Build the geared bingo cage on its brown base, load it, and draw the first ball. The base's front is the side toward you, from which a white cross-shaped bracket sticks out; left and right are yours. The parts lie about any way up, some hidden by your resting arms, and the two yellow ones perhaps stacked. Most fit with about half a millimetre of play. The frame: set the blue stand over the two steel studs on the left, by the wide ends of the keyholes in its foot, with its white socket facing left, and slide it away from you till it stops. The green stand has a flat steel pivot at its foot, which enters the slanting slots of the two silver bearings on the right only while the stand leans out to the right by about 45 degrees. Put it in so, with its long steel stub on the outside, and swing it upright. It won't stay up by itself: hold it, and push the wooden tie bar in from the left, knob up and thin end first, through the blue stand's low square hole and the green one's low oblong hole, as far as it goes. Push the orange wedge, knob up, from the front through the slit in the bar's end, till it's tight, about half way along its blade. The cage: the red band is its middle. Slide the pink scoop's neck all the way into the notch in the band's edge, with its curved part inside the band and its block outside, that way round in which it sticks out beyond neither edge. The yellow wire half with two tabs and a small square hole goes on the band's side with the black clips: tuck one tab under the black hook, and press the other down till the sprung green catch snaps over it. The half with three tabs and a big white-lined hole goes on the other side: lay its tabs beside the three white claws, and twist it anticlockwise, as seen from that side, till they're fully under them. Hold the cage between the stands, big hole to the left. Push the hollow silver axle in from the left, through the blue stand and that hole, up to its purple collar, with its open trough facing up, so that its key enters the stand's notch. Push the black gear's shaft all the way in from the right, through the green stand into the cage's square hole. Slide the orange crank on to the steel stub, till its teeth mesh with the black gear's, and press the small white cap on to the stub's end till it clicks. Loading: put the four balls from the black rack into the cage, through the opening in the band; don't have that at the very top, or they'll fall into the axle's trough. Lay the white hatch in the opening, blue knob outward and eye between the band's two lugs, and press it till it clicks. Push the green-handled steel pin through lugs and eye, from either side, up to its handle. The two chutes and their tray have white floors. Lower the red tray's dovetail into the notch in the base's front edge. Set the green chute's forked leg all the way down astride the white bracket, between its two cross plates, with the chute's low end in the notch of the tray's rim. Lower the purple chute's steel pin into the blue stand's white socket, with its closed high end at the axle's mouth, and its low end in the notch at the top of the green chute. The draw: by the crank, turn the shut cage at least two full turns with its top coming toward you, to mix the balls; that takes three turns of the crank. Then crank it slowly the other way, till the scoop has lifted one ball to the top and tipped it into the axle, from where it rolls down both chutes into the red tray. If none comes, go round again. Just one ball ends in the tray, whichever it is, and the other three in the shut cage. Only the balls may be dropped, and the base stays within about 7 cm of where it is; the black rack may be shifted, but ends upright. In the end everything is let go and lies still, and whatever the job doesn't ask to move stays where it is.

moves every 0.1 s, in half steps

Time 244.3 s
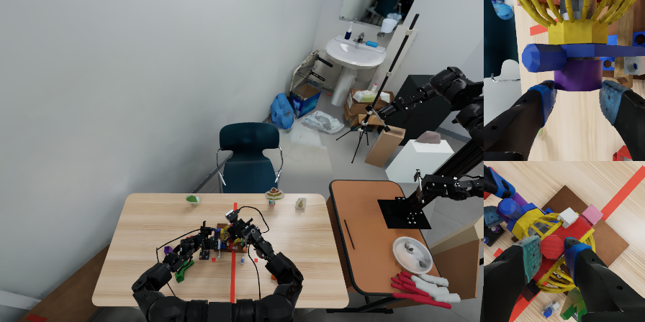C552 R477773367455576547576506564016e535741300 L457788365549564559493571430035e404738292

L510500497
L510500497
L511500499
L508500498
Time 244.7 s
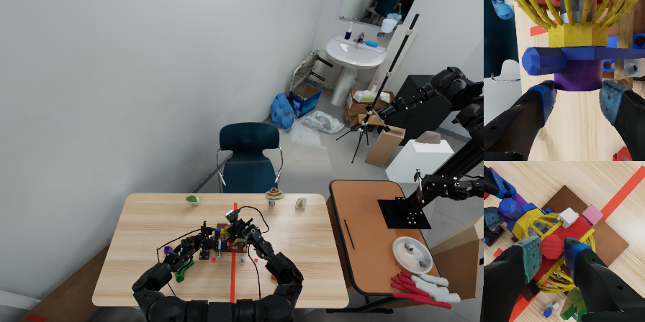C552 R477773367455576547576506564016e535741300 L458788365549564560493571430035e404738292

L508500498
L508500498
L508500498
L508500498
L508500498
L508500498
L508500498
L508500498
L508500498
L505502497500500500520
L501502497500500500520
L503502496500500500517
L501502497
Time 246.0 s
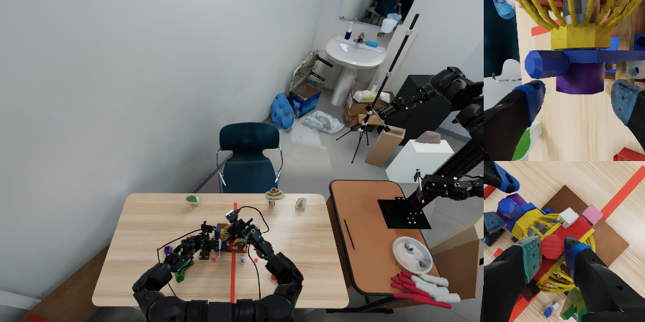C552 R477773367455576547576506564016e535741300 L458788365549563560494571430054e404738292

L500502496
L500502496
hold
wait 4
L490486489
